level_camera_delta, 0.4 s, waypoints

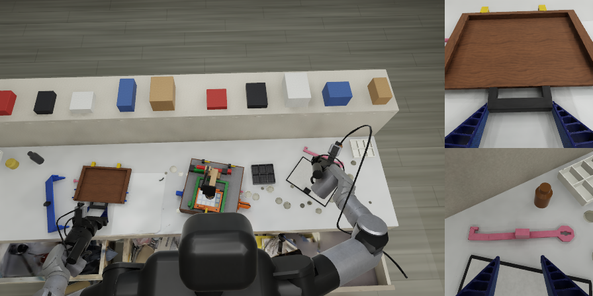R 467 1260 524, 28 71 64, 91 2 -42, 50. L -538 1329 324, 6 54 84, 100 0 -6, 76. Camera 1341, 1 91 42, 100 -1 0

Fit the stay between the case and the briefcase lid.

R522557544500497498501 L500500500500500500459
